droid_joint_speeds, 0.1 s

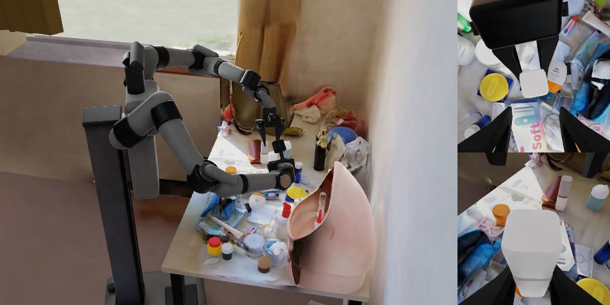R joints -39 42 -46 -82 30 -10 -72, 464 -45 182, -19 87 -45, 98 21 1, 29. L joints -62 37 -55 -107 21 48 -58, 460 -7 265, 0 -47 -88, -100 0 0, 44. Camera 97 -1530 1287, 11 82 -56, 99 -13 0

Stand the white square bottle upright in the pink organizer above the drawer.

[0.02, 0.18, 0.02, -0.06, 0.09, -0.01, 0.04, 0.80, 0.01, 0.11, 0.06, -0.09, 0.07, 0.01, 0.07, 0.50]
